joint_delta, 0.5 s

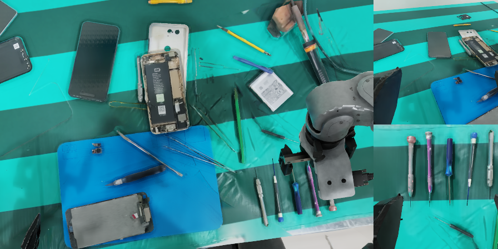R joints -82 -71 89 6 7 -65 79, 175 -191 105, -38 -2 -92, -2 100 -2, 79. L joints 16 19 74 -40 -23 47 -80, 167 273 180, 88 -40 -24, -40 -92 7, 80. Camera 148 17 859, 16 -2 -99, -14 -99 0

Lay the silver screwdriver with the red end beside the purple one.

R447493556490514500470501
